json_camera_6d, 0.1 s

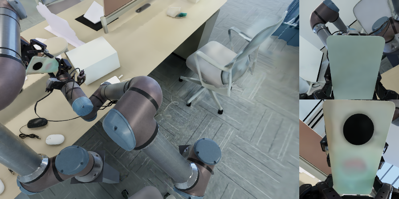R -475 -169 789, -64 -67 37, 61 -74 -29, 81. L -480 -161 754, 79 55 28, -61 74 27, 88. Camera 928, 0 -51 -86
{"right": {"position": [-0.475, -0.169, 0.789], "rotation": [-0.470, -0.040, -0.882, 0.608, -0.739, -0.290], "gripper": 0.081}, "left": {"position": [-0.480, -0.161, 0.754], "rotation": [0.058, 0.385, -0.921, -0.610, 0.744, 0.273], "gripper": 0.088}}

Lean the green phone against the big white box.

{"right": {"position": [-0.473, -0.170, 0.788], "rotation": [-0.469, -0.039, -0.883, 0.608, -0.739, -0.290], "gripper": 0.041}, "left": {"position": [-0.480, -0.161, 0.754], "rotation": [0.058, 0.385, -0.921, -0.610, 0.744, 0.272], "gripper": 0.088}}
